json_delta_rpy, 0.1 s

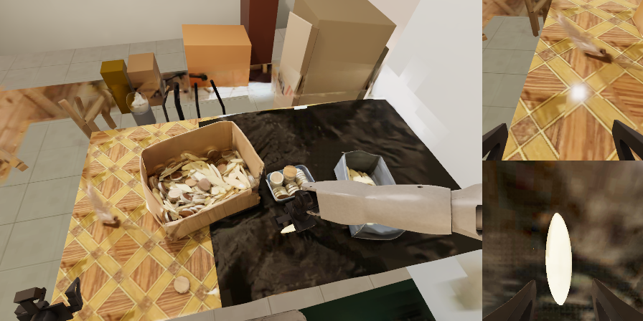R 439 -215 35, 0 0 -100, 98 18 0, 48. L 355 536 113, 88 9 -47, 9 -100 -1, 89. Base. Head -11 55. Camera 168 47 887, 56 -11 -82, -18 -98 1

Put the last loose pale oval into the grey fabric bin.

{"right": {"position": {"x": 1.0, "y": -0.1, "z": -0.6}, "rotation": {"roll": -0.2, "pitch": -0.3, "yaw": 0.4}, "grip": 0.55}}
